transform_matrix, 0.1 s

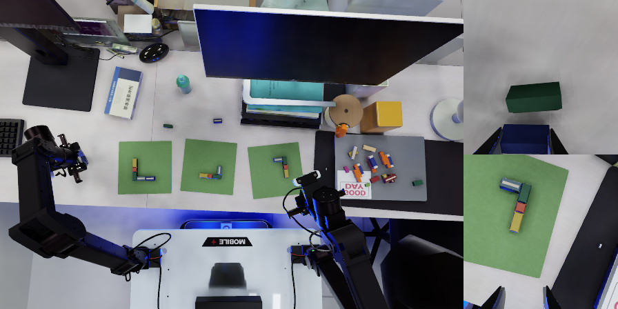R 233 -251 151, 44 5 -90, 37 -92 13, 27. L 346 507 22, -1 -2 -100, 93 37 -2, 30. Camera 273 4 958, 9 -3 -100, -1 -100 3
right matrix: 0.819 0.365 0.443 0.233 0.386 -0.921 0.046 -0.251 0.425 0.133 -0.896 0.151; gripper: 0.027
left matrix: -0.374 0.927 -0.010 0.346 0.927 0.374 -0.023 0.507 -0.017 -0.018 -1.000 0.022; gripper: 0.030

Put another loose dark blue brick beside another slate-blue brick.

right matrix: 0.592 0.657 0.467 0.239 0.700 -0.706 0.106 -0.205 0.399 0.264 -0.878 0.157; gripper: 0.028
left matrix: -0.299 0.954 0.030 0.339 0.949 0.301 -0.092 0.463 -0.097 0.001 -0.995 0.056; gripper: 0.000
